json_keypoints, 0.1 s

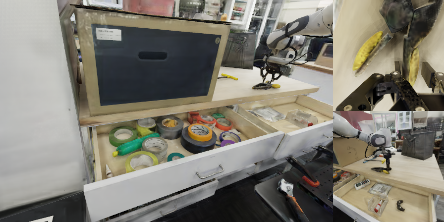R 686 -375 19, 1 1 -100, 91 42 1, 38. Camera 33 704 313, 78 -41 -48, -42 -90 9
{"arm": {"points": [684.6, -376.0, 138.6, 659.5, -387.3, 18.2, 712.1, -363.1, 18.9]}}

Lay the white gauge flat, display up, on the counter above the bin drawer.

{"arm": {"points": [682.4, -375.3, 139.6, 655.6, -386.7, 19.7, 707.9, -362.5, 19.6]}}
